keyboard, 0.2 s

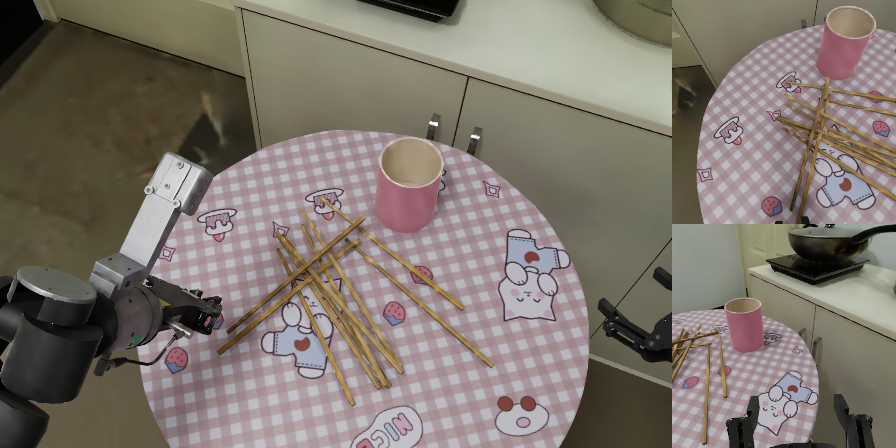R 329 678 329, -46 25 85, 88 -1 47, 70. L -148 698 332, 26 83 49, 88 0 -47, 16. Camera 823, 0 85 53, 100 0 0

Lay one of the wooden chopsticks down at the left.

L> d20 f4 w17 k1 e3 j1 x1
